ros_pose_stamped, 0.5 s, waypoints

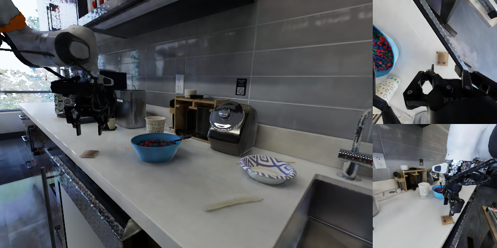R 399 151 77, 0 1 -100, -59 81 1, 67. Camera -4 -442 262, 87 45 -21, 46 -89 3
pose: {position: {x: 0.3985, y: 0.1508, z: 0.0768}, orientation: {x: -0.309, y: 0.951, z: 0.004, w: 0.002}}
gripper: {position: 0.0675}

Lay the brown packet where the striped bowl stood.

pose: {position: {x: 0.3927, y: 0.1495, z: 0.0048}, orientation: {x: -0.308, y: 0.951, z: 0.002, w: -0.001}}
gripper: {position: 0.0679}
